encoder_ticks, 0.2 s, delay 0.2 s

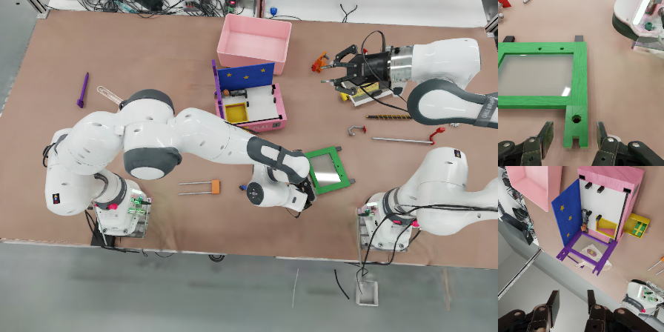R joints 73 -59 -38 -165 8 165 93, 320 -196 426, 21 83 -51, -82 -14 -56, 32. L joints -79 45 -6 -97 110 168 -116, 50 -223 43, 22 -63 -75, -94 -34 1, 49. Camera -207 10 1090, 32 1 -95, 5 -100 1
2878,1382,1618,167,2136,3924,3107,32,1149,2562,1983,942,3303,3965,725,49

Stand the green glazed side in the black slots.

2878,1383,1618,168,2136,3924,3107,32,1151,2614,1987,1002,3281,3978,759,50
